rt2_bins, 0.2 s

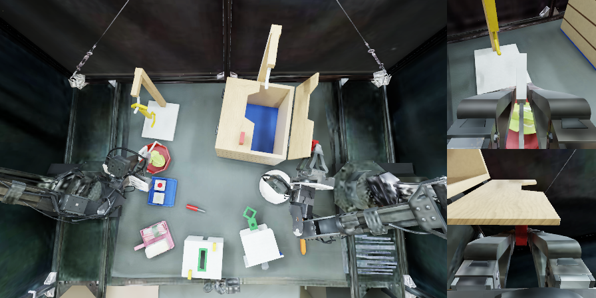R 110 -237 247, 98 -19 -2, -3 -25 97, 12. L 111 267 117, 78 -37 -50, -41 -91 2, 10. Camera -1 1 881, 17 2 -98, 0 -100 -2

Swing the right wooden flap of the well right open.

0 126 117 116 178 120 127 235 129 128 128 130 124 128 255
